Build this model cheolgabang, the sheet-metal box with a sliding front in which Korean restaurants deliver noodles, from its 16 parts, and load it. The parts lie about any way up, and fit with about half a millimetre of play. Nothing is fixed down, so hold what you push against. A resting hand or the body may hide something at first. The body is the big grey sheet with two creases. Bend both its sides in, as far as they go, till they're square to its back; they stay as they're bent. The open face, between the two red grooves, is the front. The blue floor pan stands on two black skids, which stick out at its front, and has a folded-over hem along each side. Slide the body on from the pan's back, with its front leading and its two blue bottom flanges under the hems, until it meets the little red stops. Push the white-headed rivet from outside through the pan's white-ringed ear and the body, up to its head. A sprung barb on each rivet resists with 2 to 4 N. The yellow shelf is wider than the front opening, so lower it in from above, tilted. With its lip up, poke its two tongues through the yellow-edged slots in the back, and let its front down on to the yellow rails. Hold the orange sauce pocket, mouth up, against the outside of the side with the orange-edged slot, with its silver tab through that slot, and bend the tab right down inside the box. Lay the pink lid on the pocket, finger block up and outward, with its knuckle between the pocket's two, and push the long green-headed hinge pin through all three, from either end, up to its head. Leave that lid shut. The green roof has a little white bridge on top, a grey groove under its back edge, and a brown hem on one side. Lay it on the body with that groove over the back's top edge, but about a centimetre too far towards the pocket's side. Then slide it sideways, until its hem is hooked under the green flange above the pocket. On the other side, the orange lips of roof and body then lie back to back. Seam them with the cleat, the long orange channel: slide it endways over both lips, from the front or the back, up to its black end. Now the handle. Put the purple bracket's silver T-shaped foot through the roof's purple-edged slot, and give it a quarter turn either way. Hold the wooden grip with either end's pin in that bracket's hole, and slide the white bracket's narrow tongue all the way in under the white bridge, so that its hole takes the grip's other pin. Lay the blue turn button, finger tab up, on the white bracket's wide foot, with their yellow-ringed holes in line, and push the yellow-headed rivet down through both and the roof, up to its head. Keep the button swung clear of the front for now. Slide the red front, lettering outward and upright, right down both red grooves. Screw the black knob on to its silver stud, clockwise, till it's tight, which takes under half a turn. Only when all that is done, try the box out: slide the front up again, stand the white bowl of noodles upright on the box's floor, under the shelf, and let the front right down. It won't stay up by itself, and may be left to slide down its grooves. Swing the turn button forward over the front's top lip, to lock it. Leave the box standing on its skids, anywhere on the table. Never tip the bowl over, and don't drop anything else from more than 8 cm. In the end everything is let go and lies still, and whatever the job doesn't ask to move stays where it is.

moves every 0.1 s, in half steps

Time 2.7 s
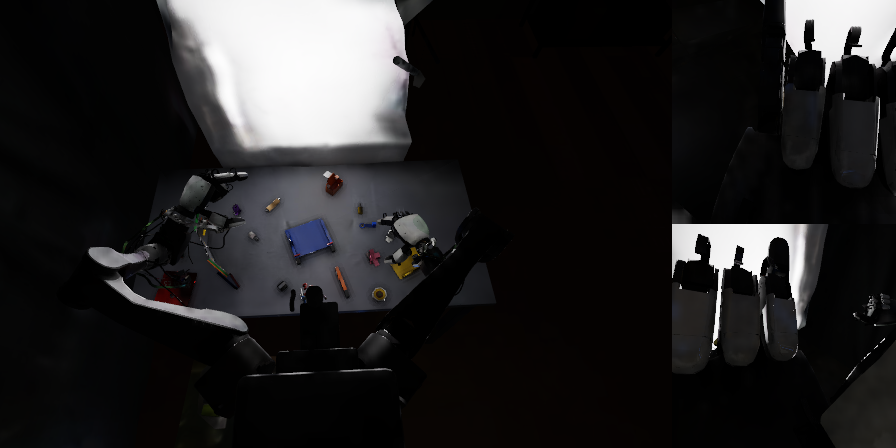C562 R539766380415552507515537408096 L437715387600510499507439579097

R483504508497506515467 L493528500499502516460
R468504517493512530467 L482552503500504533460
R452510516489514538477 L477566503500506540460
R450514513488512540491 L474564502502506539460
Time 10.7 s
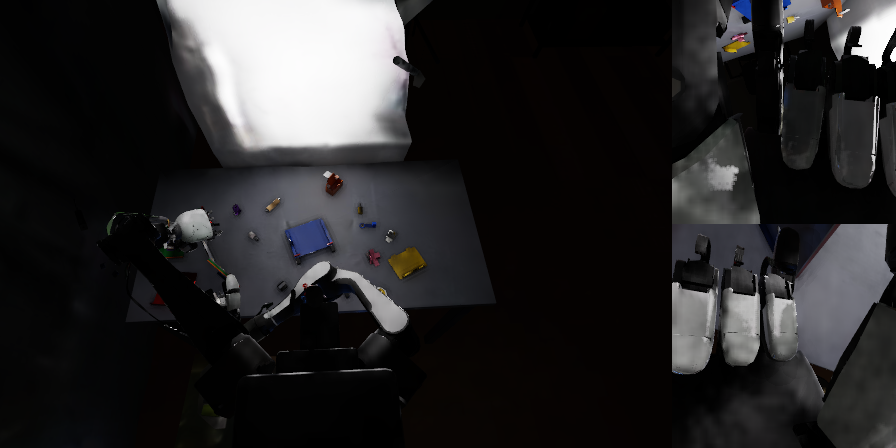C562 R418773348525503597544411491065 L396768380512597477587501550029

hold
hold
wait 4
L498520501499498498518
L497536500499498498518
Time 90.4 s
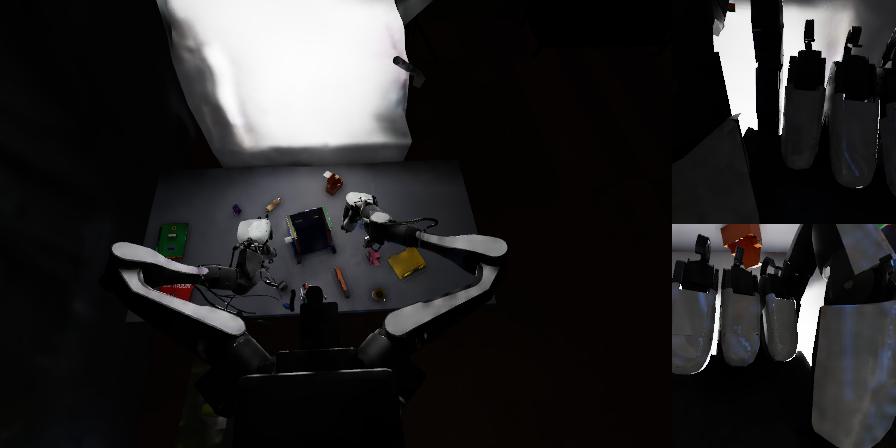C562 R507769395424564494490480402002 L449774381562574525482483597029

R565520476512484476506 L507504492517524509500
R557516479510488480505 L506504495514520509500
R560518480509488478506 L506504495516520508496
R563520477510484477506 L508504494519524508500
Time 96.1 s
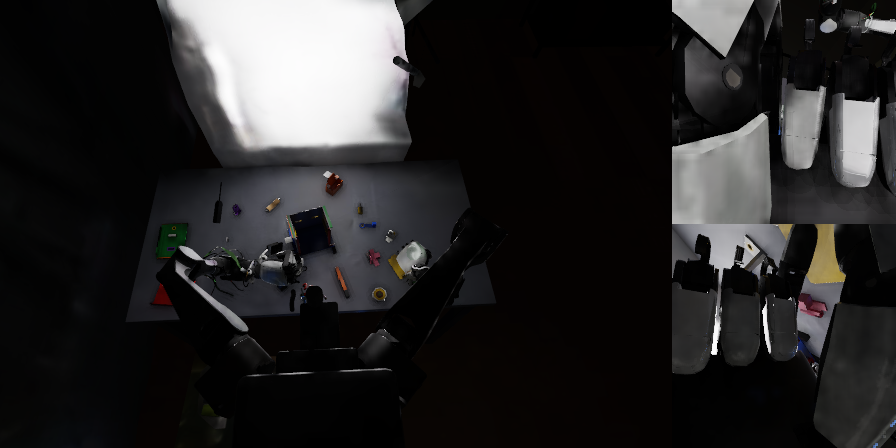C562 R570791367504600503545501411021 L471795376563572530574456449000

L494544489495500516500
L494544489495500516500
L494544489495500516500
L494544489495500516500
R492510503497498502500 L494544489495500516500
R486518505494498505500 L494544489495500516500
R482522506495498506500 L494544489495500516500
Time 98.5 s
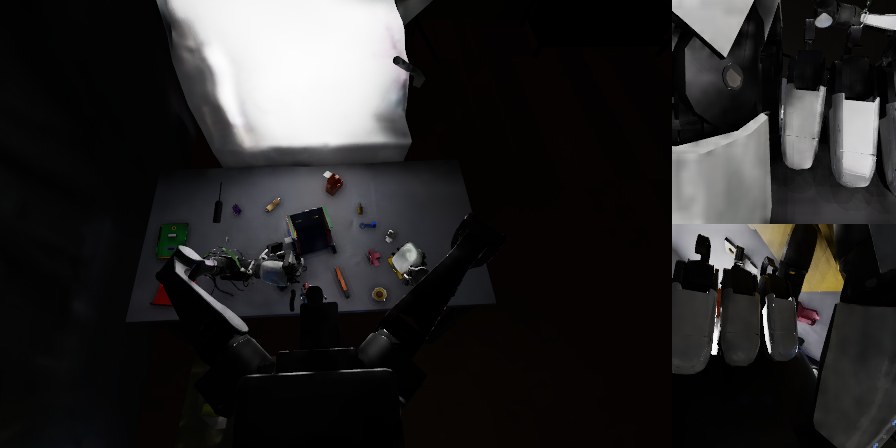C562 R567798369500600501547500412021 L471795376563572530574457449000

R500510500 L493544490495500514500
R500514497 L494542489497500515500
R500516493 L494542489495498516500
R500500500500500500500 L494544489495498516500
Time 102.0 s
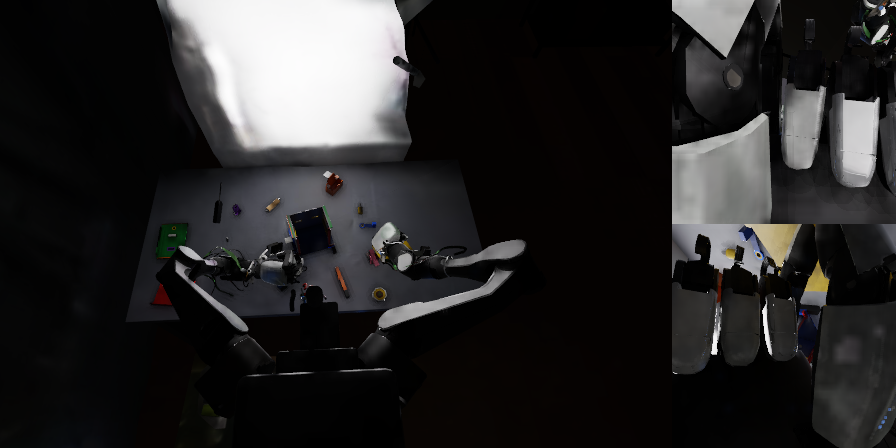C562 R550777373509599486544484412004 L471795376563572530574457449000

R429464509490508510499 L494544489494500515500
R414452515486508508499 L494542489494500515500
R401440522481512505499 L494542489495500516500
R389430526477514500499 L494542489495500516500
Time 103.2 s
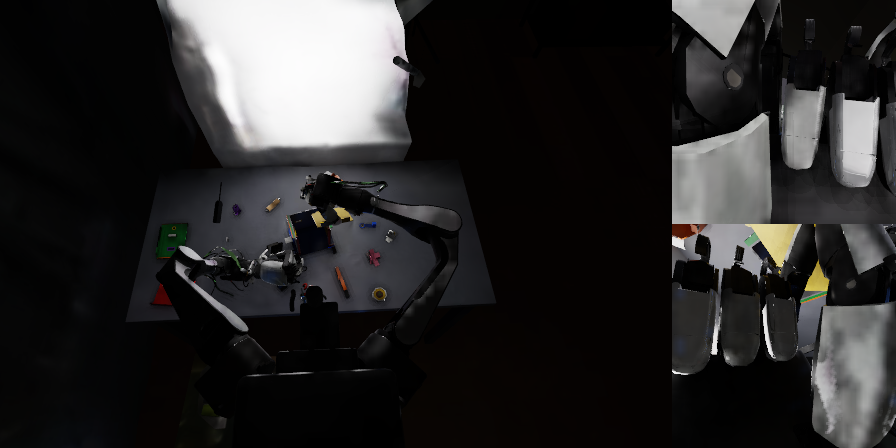C562 R497743387506587451531452418004 L471795376563572530574457449000

R403434524481506492499 L494542489495500516500
R415476520482506493499 L493542490495500516500
R431516512485506494499 L494542489494500515500
R455534507487504493499 L494542489495500514500
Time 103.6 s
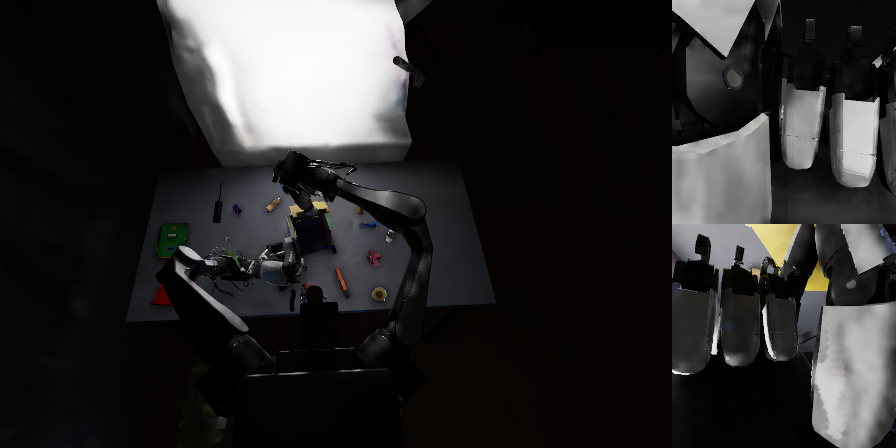C562 R482739391506583444528445421004 L471795376563572530574457449000

R481540502492502493499 L494542489497500515500
R500538500496502495499 L494542489495500516500
R509534498 L493544490495500516500
R512528499 L494542489494500515500
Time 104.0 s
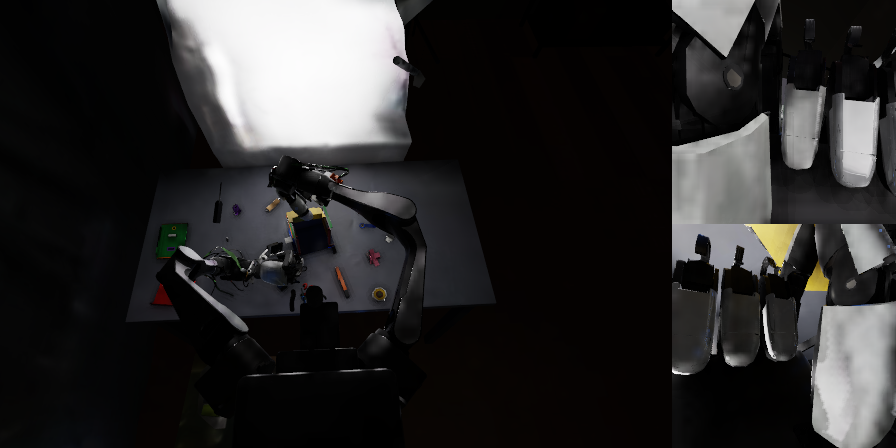C562 R478747390507580441527441424004 L471795376563572530574457449000

R513522500 L494542489494500515500
R513518500 L494544489495500516500
R513516500 L494544489494500515500
R512514499 L494542489494500515500
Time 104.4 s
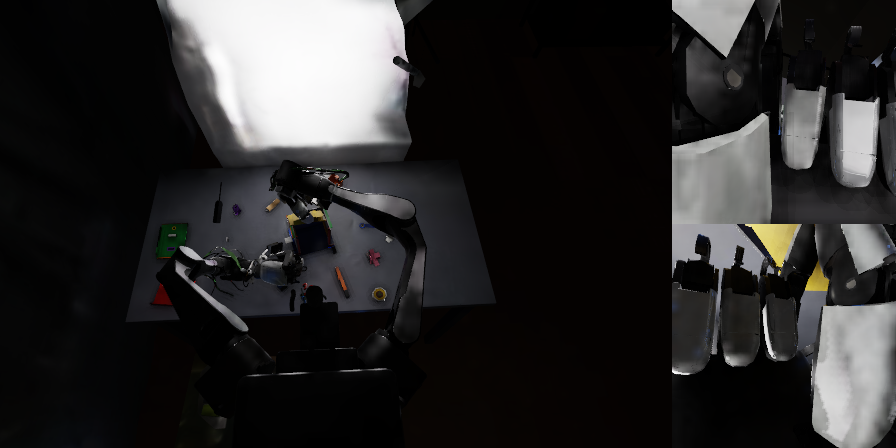C562 R479751391507580440526441424004 L471795376563572530574457449000

R512514499 L494542489495500516500
R513514500 L494542489495498516500
R513508500 L493542490495500516500
R513504500 L494544489494500515500
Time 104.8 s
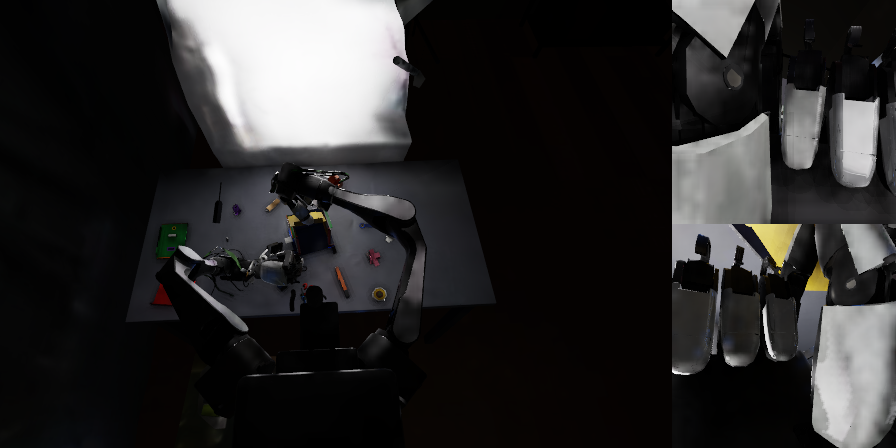C562 R479753391507580440526441424004 L471795376563572530574457449000

R512500499 L494544489494500515500
R510498500 L494542489494500515500
R510498500 L494542489494500515500
R510498500 L494544489494500515500
R508498501 L494542489495500516500
R507500500 L494542489495500516500
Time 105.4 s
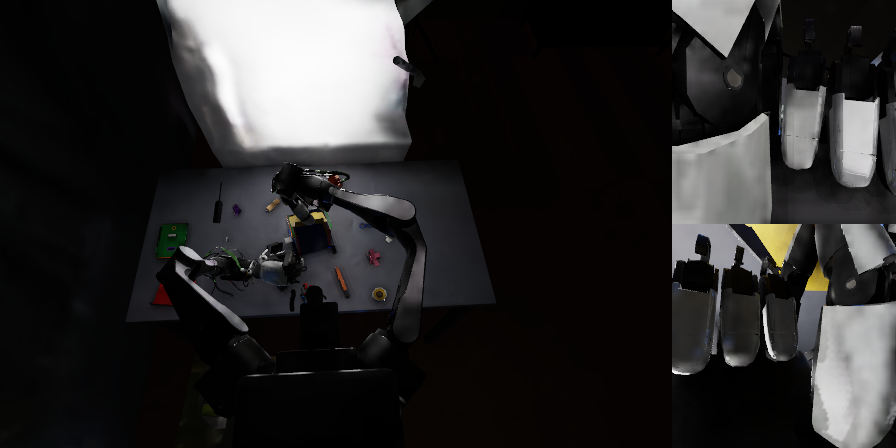C562 R480753391508580440525441424004 L471795376563572530574457449000

R504500499 L494542489495500516500
L494542489494500515500
L494542489494500515500
L494542489495500516500
R502488509501500502499 L494542489495500516500
R504478515 L494542489494500515500
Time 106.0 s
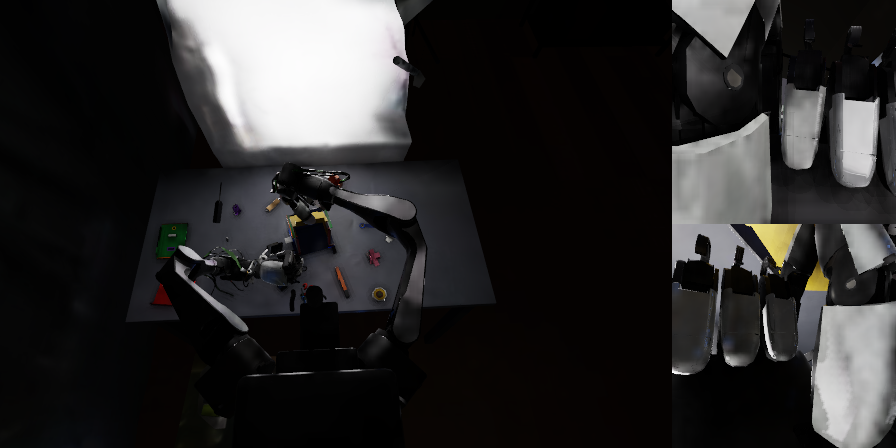C562 R480752391508580441526441424004 L471795376562572530574457449000

R501482512 L494542489495500514500
R500492507 L494542489495500514500
L494542489494500515500
L494544489495500516500
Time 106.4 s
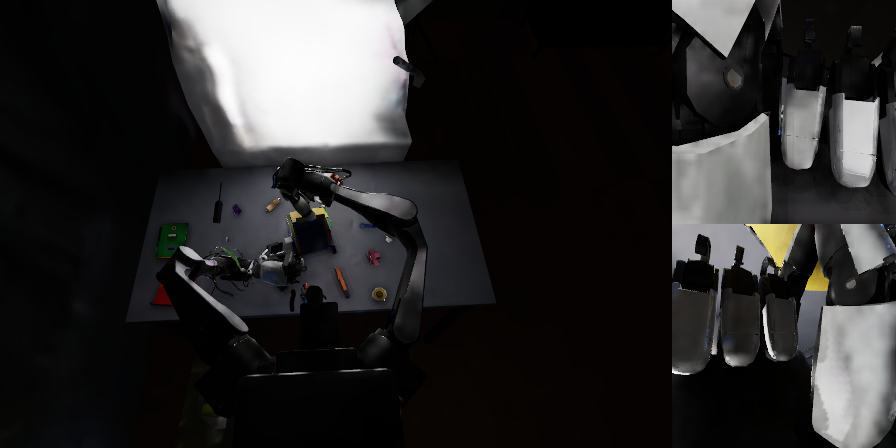C562 R480750393507581441526442423004 L471795376563572530574457449000

L494544489495500516500
L494542489494500515500
L494542489495500516500
L494542489495500516500
L493542490495500516500
L494542489494500515500
L494542489494500515500
R500504493500498503499 L494542489494500515500
R499506488 L494542489494500515500
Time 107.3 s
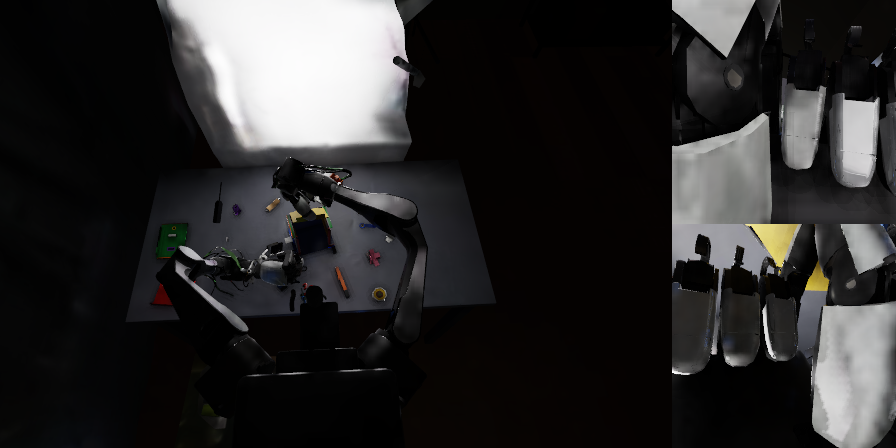C562 R481750393507581441526441423004 L471795376563572530574457449000

R500510493 L494542489495500516500
R500514500 L494542489495500516500
R500510503 L494542489494500515500
R500510500 L494542489494500515500
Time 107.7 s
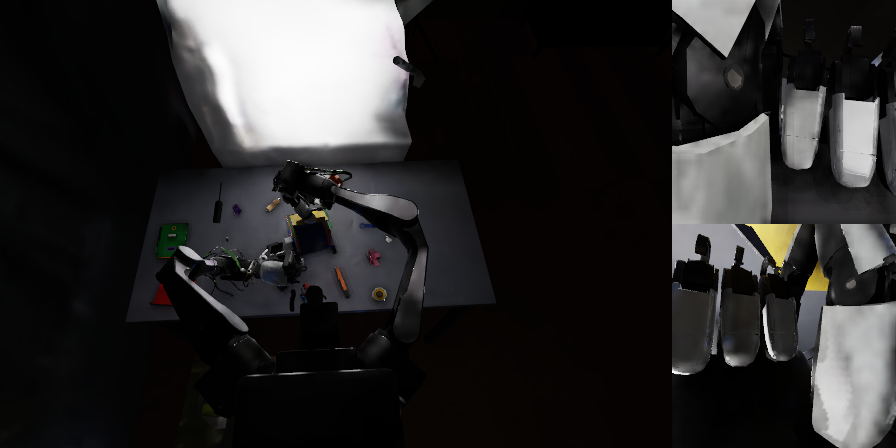C562 R481753391507580440527441424004 L471795376563572530574457449000

R500512500 L494544489494500515500
R498510501 L494542489494500515500
R498510501 L493542490495500516500
R498514501 L494542489495500516500
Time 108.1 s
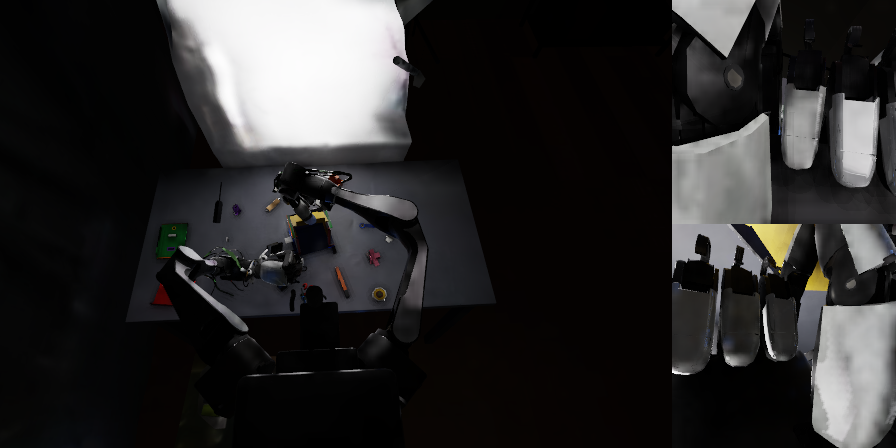C562 R480754391507580440527441424004 L471795376563572530574457449000

R500510500 L494542489494500515500
R504506502502498499499 L493542490494500515500
R508502504 L494542489497500515500
R504504505503496498499 L494542489497500515500
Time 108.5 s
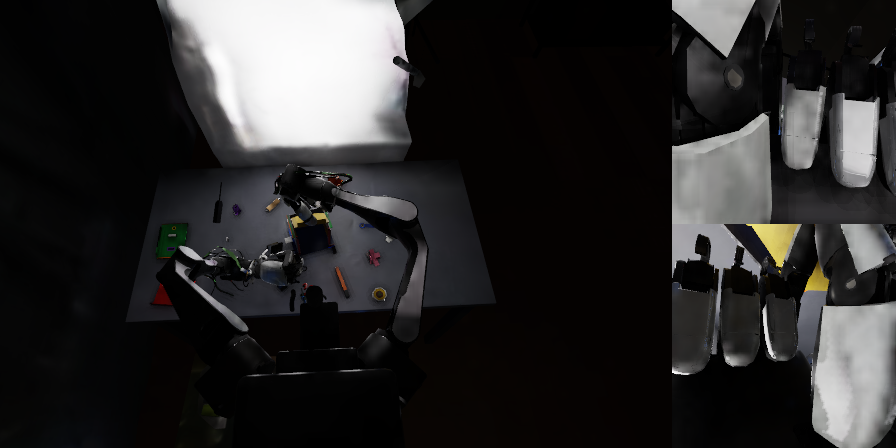C562 R481756391508580440527441424004 L471795376563572530574457449000

R500506503504494495499 L494542489495500516500
R498508501504494492499 L494542489494498515500
R498510501503494490499 L494542489494498515500
R498510501503492490499 L494542489494500515500
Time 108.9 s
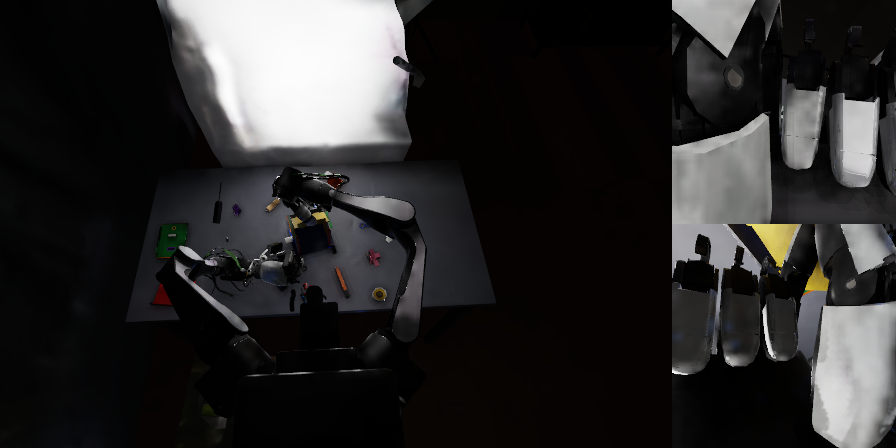C562 R481757392514581442528441424004 L471795376563572530574456449000

R498508501503494490499 L494544489495500516500
R498510501504496495499 L494542489495500516500
R497514502 L494542489495500516500
R497512502 L494542489495500514500
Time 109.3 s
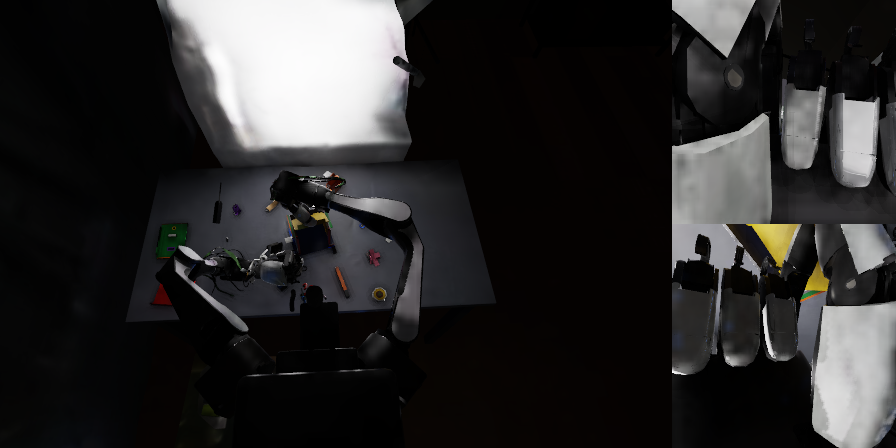C562 R481759392518581444527441424004 L471795376562572530574457449000

R498514501 L494542489495500514500
R498514501 L494542489495500516500
R498512501 L494542489495500516500
R497512502 L494542489495500516500
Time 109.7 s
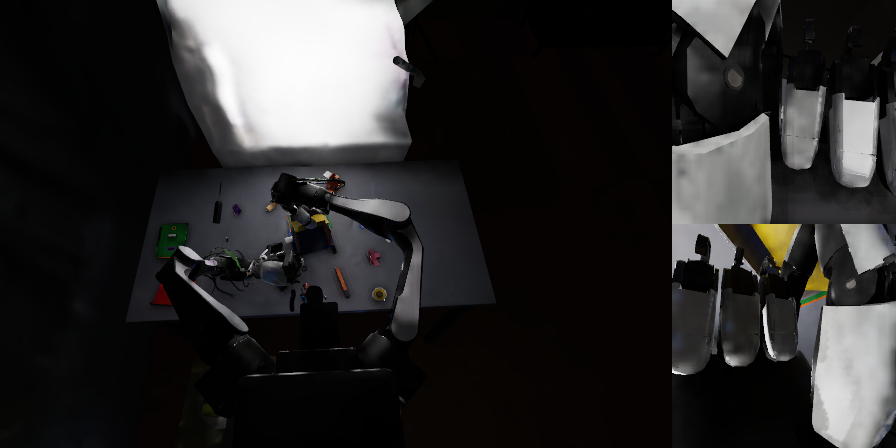C562 R481761392518581444527441424004 L471795376563572530574457449000

R497514502 L494542489494500515500
R498512501 L494542489494500515500
R498514501 L494542489494500515500
R497514502 L494542489495500516500
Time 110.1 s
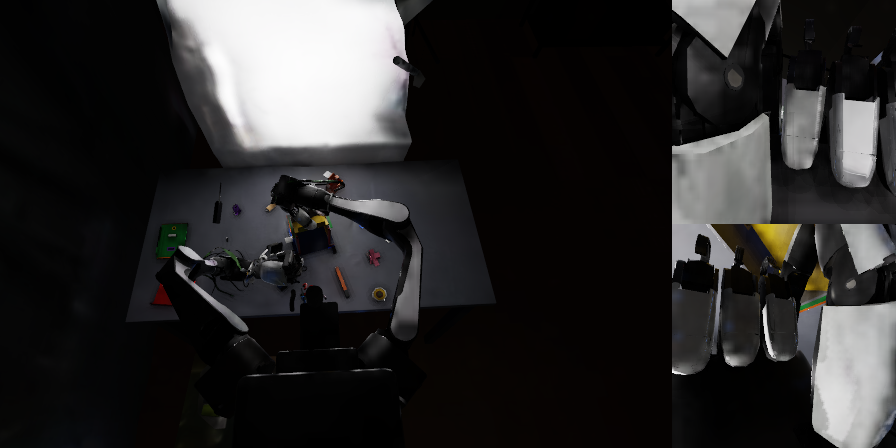C562 R481763392518581444527441424004 L471795376563572530574457449000

R497512502 L494542489495500516500
R496510505 L494542489494500515500
R496508508 L494542489495500514500
R496508508504500502500 L494542489495500514500
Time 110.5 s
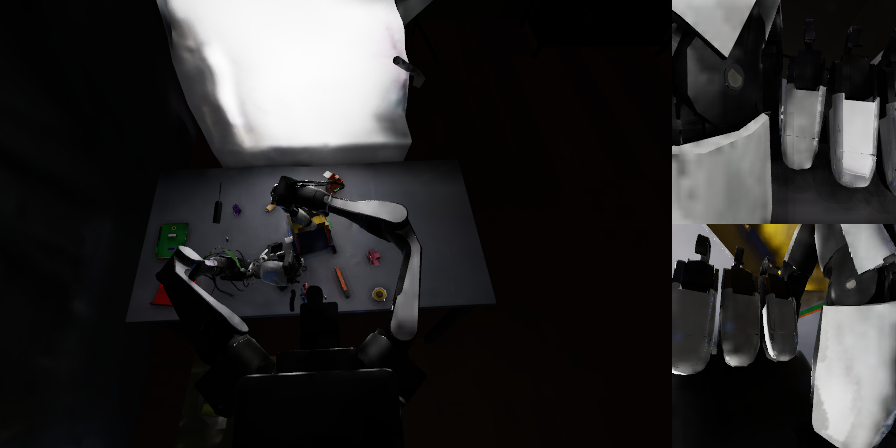C562 R480766393518581444527441424004 L471795376563572530574457449000

R495508506 L494542489494500515500
R498508504506500501500 L494542489495500516500
R501508502507500502500 L494542489495500516500
R503508500507500502500 L494542489495500516500
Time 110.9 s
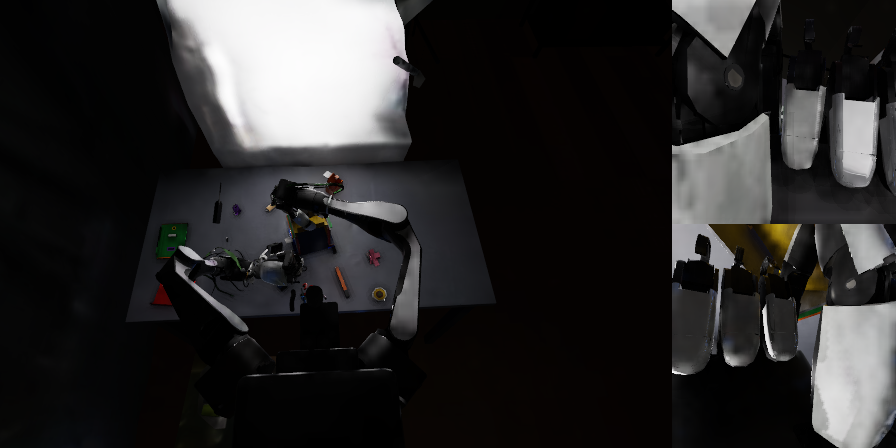C562 R480767394517583446527444422004 L471795376563572530574457449000

R502510499507498502500 L494542489494500515500
R500510497507498502500 L494542489494500515500
R500510497507498502500 L494542489494500515500
R500508497507500502500 L494542489494500515500
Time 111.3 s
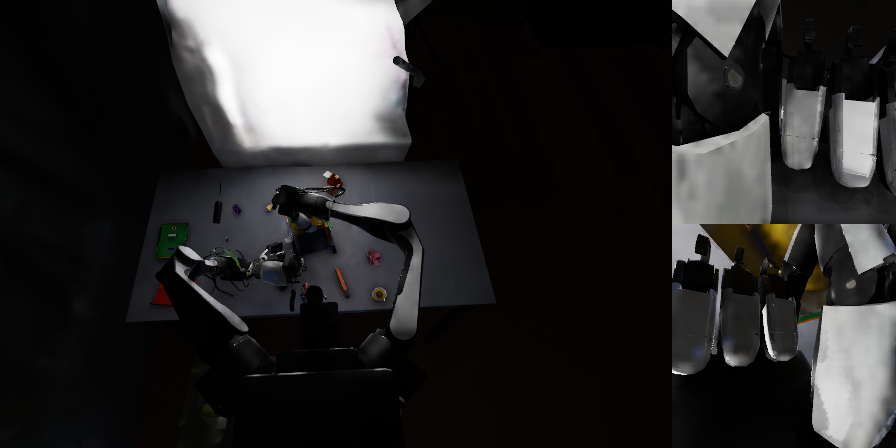C562 R480769393516585450528448419004 L471795376563572530574457449000

R500508497507500502500 L494542489494500515500
R500508497510498503500 L494542489495500516500
R500510497511498504500 L494542489495500516500
R500510497512498503500 L494542489494500515500
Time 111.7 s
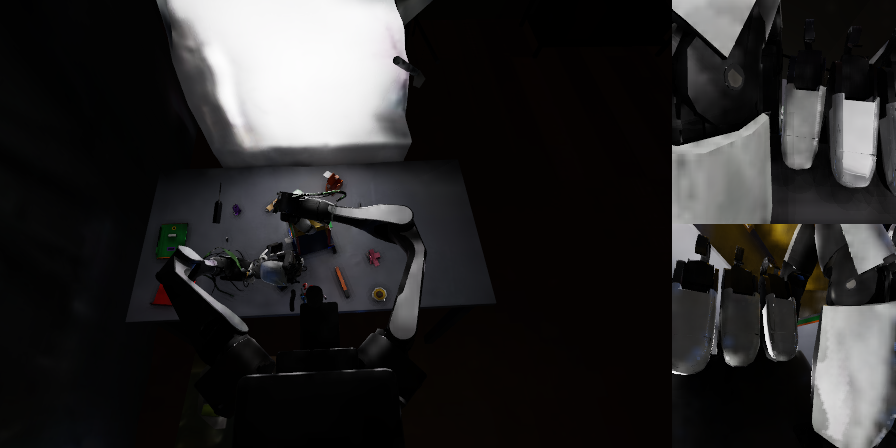C562 R480771393514588455528453416004 L471795376562572530574457449000

R500510497512498503500 L493542490494500515500
R500510497512498503500 L494542489495500514500
R502510496514498505500 L494542489497500515500
R502508496514496505500 L494542489495500516500
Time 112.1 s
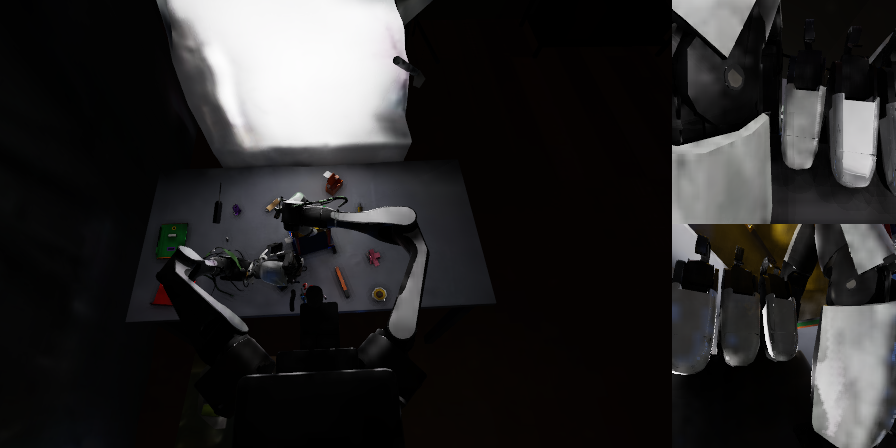C562 R481772392512592462529460413004 L471795376563572530574457449000

R502508496512496503500 L494542489494500515500
R500510497512498503500 L494542489494500515500
R503510498514498505500 L494542489494500515500
R502512496515498503500 L494542489495500516500
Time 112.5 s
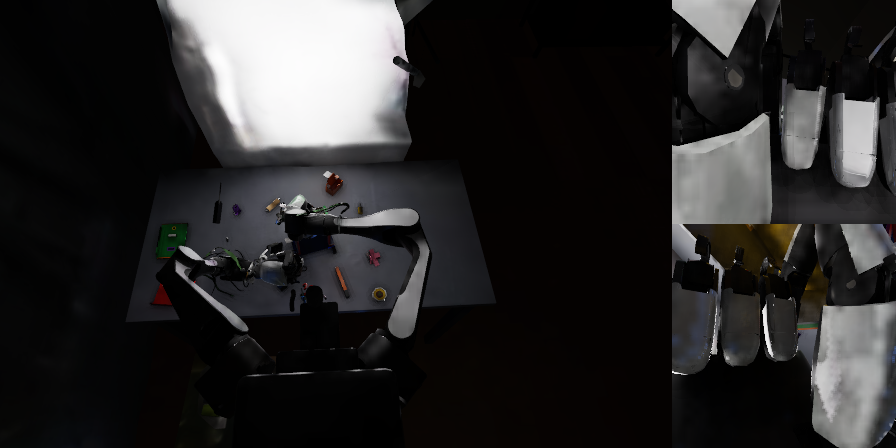C562 R481774392509595471531470410004 L471795376563572530574457449000

R502512496515498503500 L494542489495500516500
R502512496515498503500 L493542490494500515500
R504510495514498505500 L493542490494500515500
R504510495515498503500 L494542489494500515500
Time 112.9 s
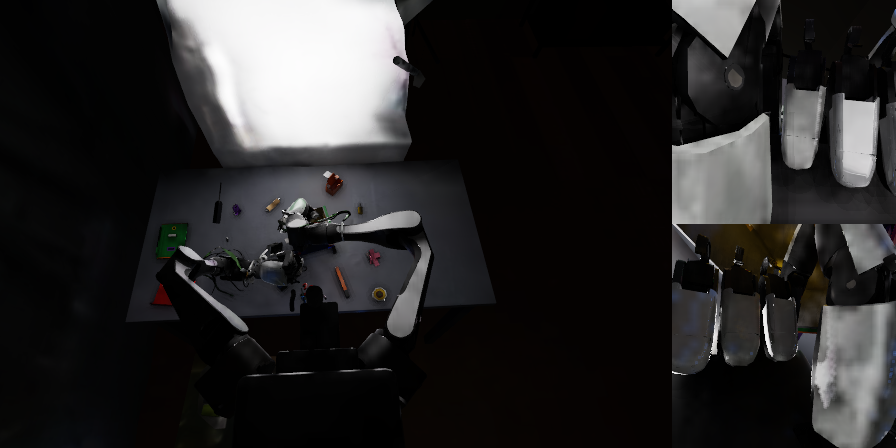C562 R481776391506598481532480407004 L471795376563572530574457449000

R502512496515498503500 L494542489495500516500
R502512496515498503500 L494542489495500516500
R502512496512498503500 L494542489494500515500
R502512496512500503500 L494542489494500515500
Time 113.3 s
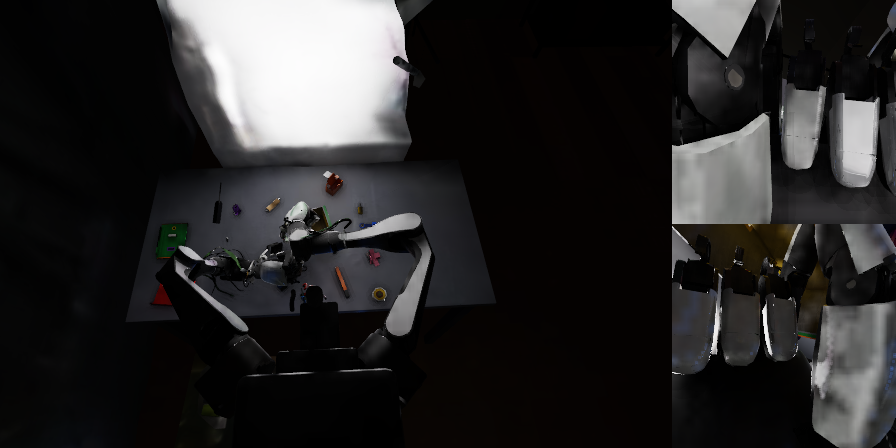C562 R481779391503600491532490406004 L471795376562572530574457449000

R502512496512500503500 L494542489495500514500
R500514493512498503500 L494542489497500515500
R496514491512496503500 L494542489495500516500
R497510492507498502500 L494542489495500516500
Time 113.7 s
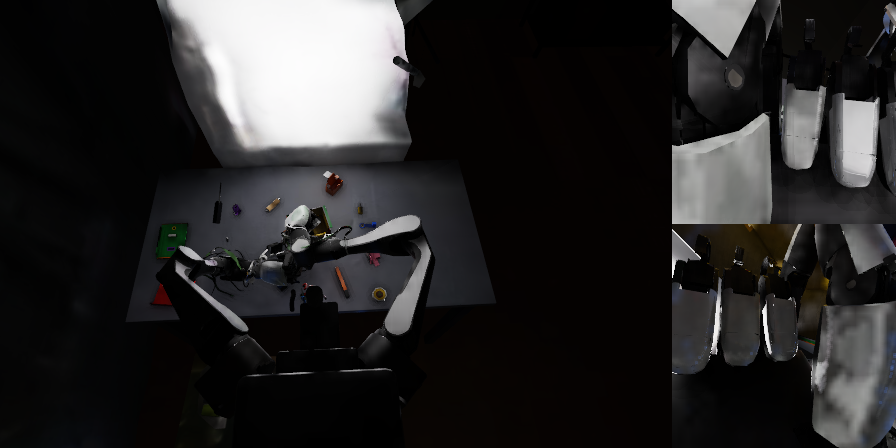C562 R481780390501600500533499405004 L471795376563572530574457449000

R499506496 L494542489494500515500
R499502496 L494542489494500515500
R499502496 L494542489494500515500
R499502496 L494542489494500515500
R500502497 L493542490495500516500
L494542489494500515500
L494542489494500515500
L494542489494500515500
L494542489495500516500
R499502498500500500520 L494542489495500516500
R499502498500500500520 L494542489494500515500
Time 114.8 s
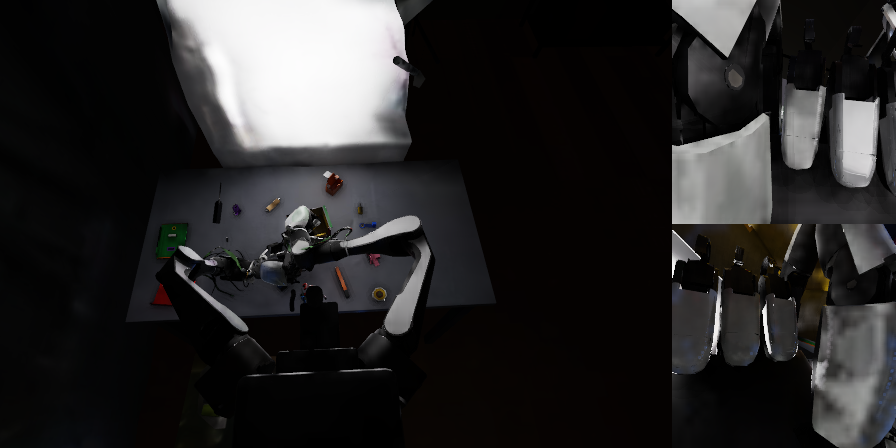C562 R481780390501600500533500405007 L471795376562572530574457449000

R503498500500500500515 L494542489494500515500
R504494502500500500509 L494542489494500515500
R502470503500500500507 L494542489494500515500
R500446503500500500506 L494542489494500515500
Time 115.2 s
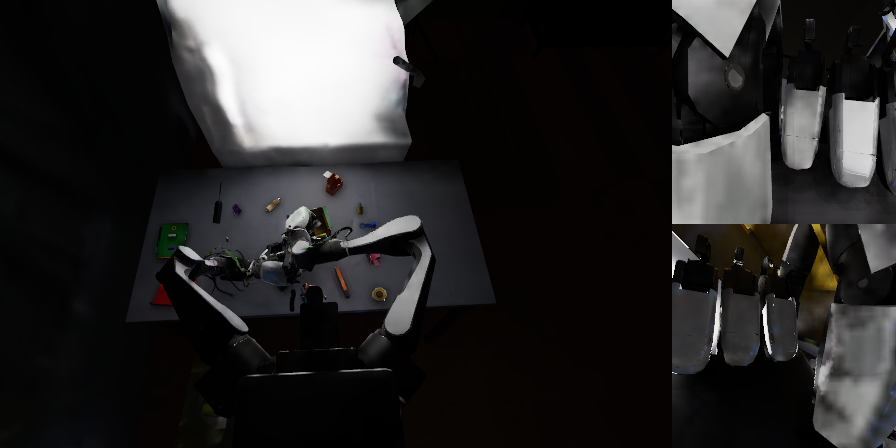C562 R482779389502600498533498406014 L471795376562572530574457449000

R500426510501504504505 L494542489494500515500
R502416519503506508500 L494542489495500516500
R506426521503506508500 L494542489495500516500
R511416534504512512540 L496518495499500508500
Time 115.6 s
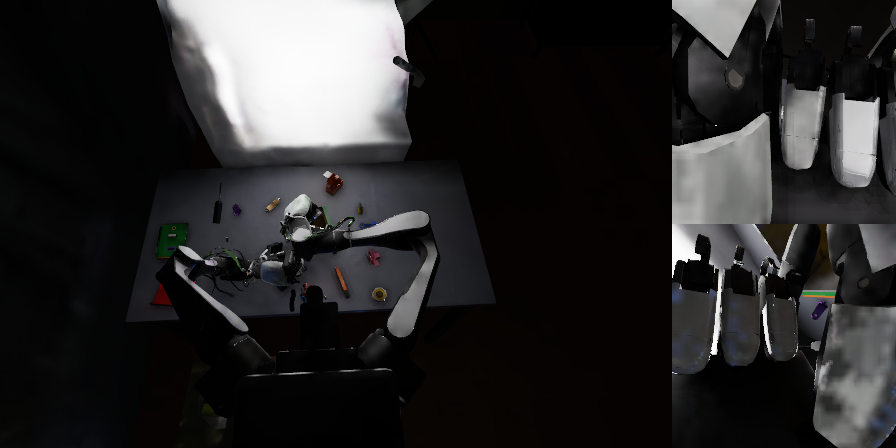C562 R482765391498600498530499405019 L471795376562572530575457449000

R515402546504520515540 L498492501500498500500
R521412564506526521540 L482468493
R523432576508530527540 L465446487
R525462569507528522540 L465426494
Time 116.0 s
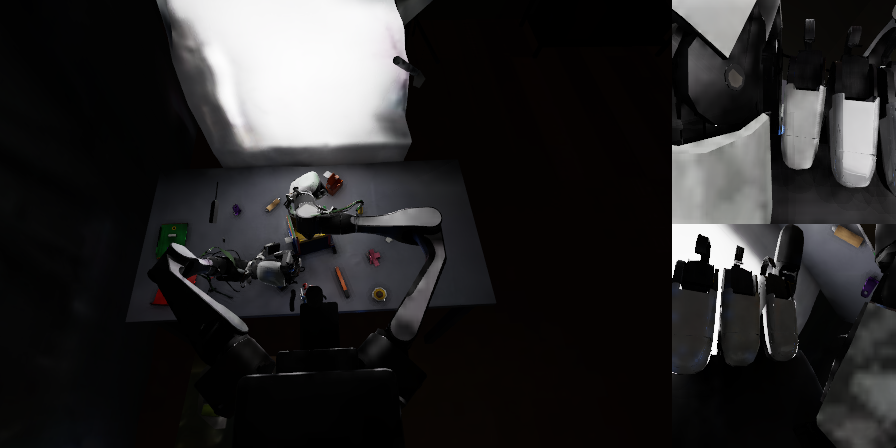C562 R484751401485599502517505402056 L469791374562573529575457450000

R523478560506524518530 L475420507499496506500
R520486555505520516519 L486418511498494507500
R514490537504512509512 L487448510499496506500
R516492538504514509508 L487448510500496507500
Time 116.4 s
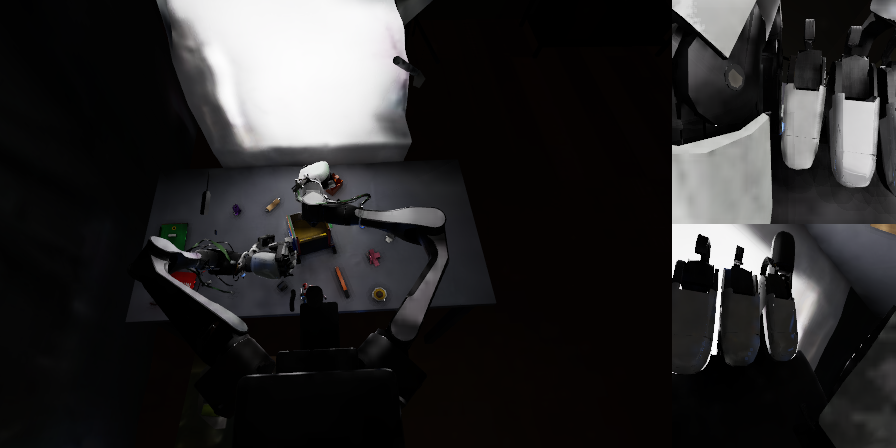C562 R487750409476597506503507400081 L467777375560574529576457452000

R514494545504516515506 L493440508496496508500
R517494552505520516500 L493420508498494507500
R520492563506524518500 L487422523492486516500
R521492570506526521500 L484428532485480524500
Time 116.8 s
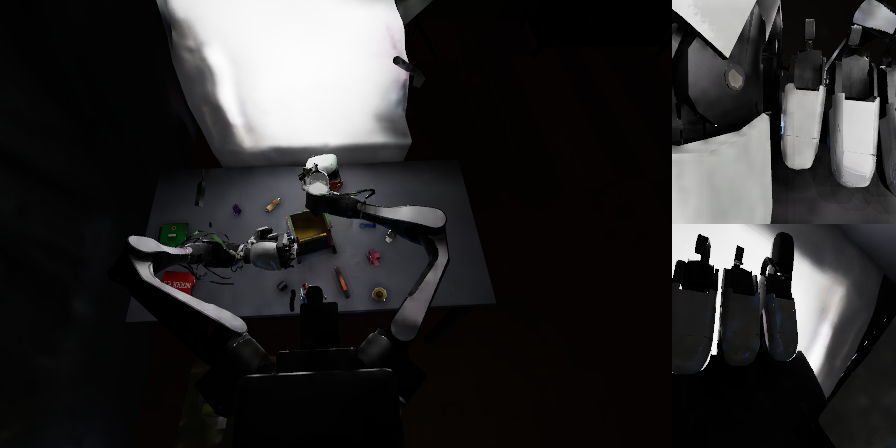C562 R490750419464593513487508401083 L467764377552581525582460460000

R523492576507528522500 L482446539486476528500
R524492577507530525500 L482464539486476528500
R524496577507530525500 L484484538485478529500
R524500575505528524500 L486490538486478528500
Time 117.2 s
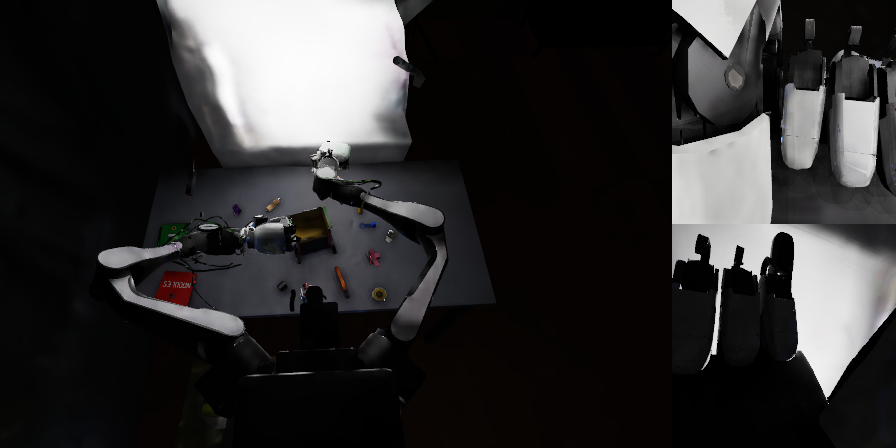C562 R494749433452584524466507406083 L465759383533593519593472478000

R525514572504528522500 L489496536488480527500
R523524570506526521500 L494498532487482525500
R516522548504518512500 L498498524493488518500
R511538534502512506500 L498498527497488515500
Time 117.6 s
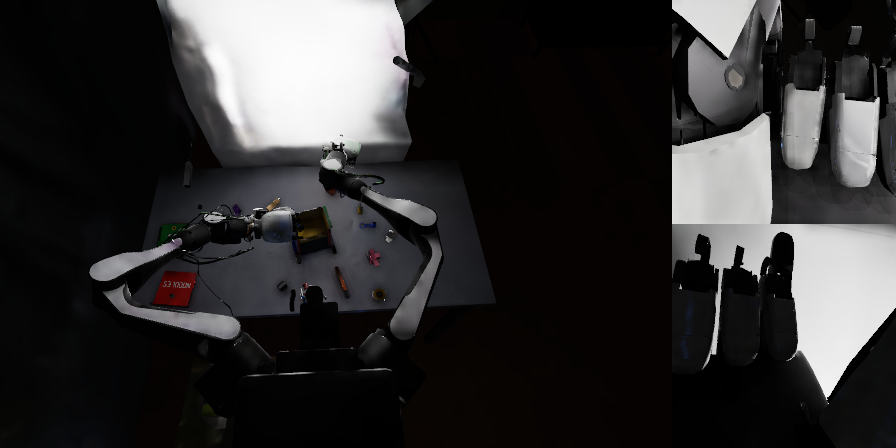C562 R498755444446577534450504413083 L464758388517598512598484491000

R506552531503510508500 L495504524489486516500
R505564529503508508500 L495502529492488519500
R508570524501508504500 L496512528493488518500
R507570522502506503500 L496520528493490518500
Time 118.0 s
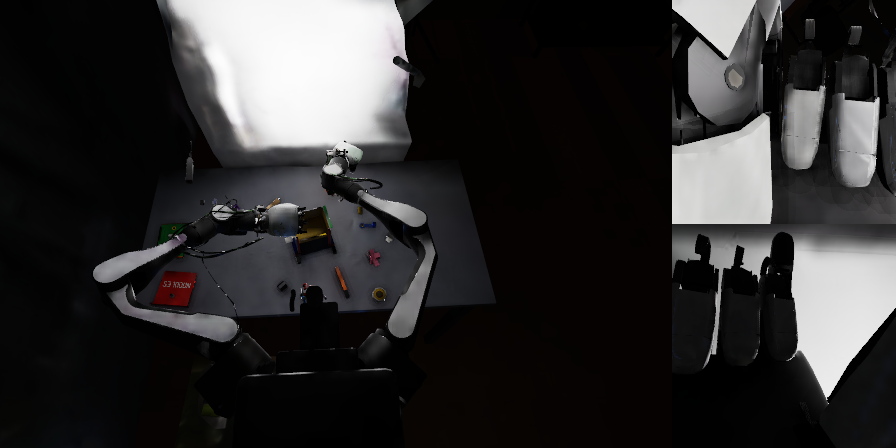C562 R499765448444574538445501416083 L463759391508600505600492499000

R503570520502506503500 L497526525491488517500
R502568516501504502500 L501526517498494511500
R501556514501504502500 L504524509
R500544513501502502500 L500524500
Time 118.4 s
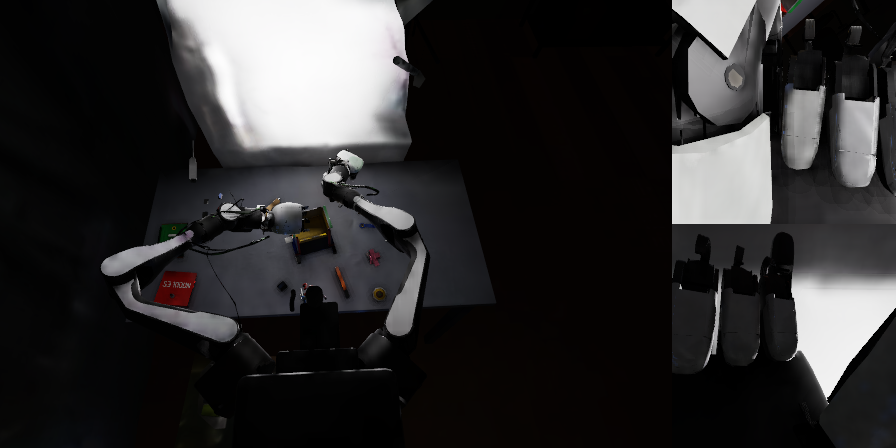C562 R500780451443572541442500419083 L463765394500600502600500504000

R500534513501502502500 L500520500
R498526511 L498516501
R499518508 L498510501
R496506505 L498512497497500500500
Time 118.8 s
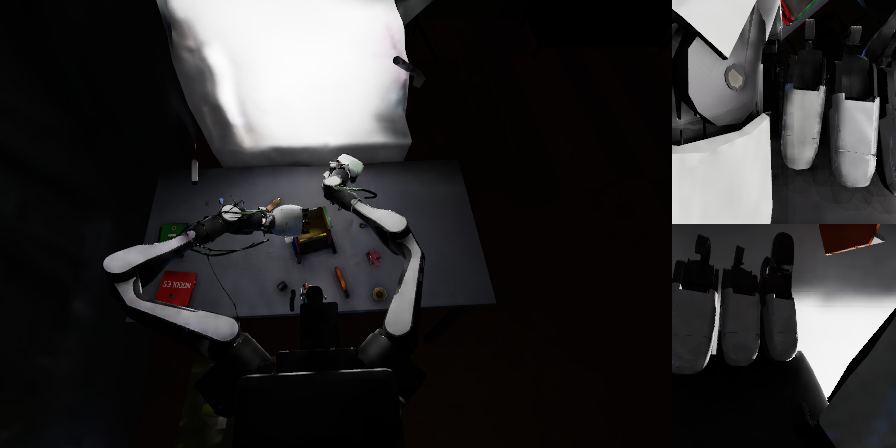C562 R501785452443571541441499420083 L463767394500600502600500504000

R498498504 L499514496
R498494504 L500514493
R499494506 L497512492
R498494504 L492514493
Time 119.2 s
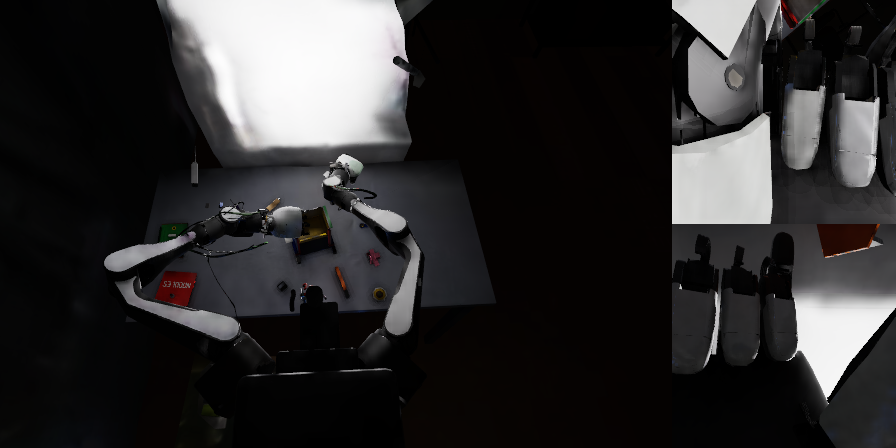C562 R500786452443571541441500419083 L463769393501600502600499504000

R498494504 L487516493
R500496503 L488516494
L490516493496498505500
L490516493496498505500
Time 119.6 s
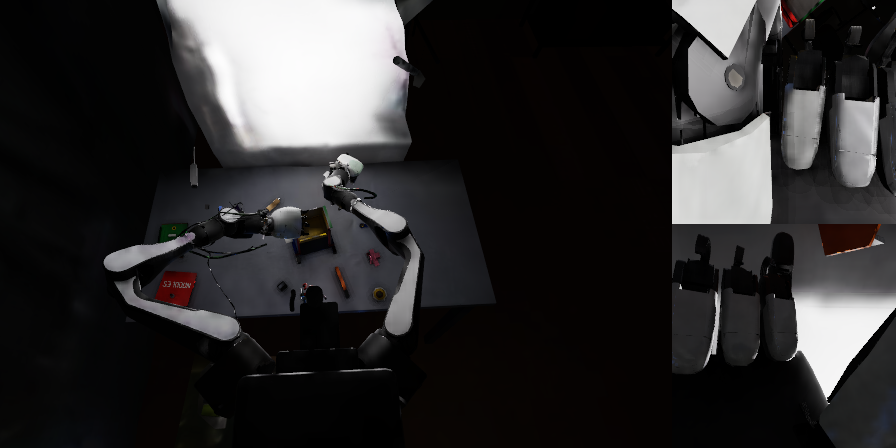C562 R501785452443571541441500419083 L463769393502600503600498504000

L490514493496498505500
L490516493
L490516493
L490516493
L490516493
L490516493
R500520500501502502500 L490514493
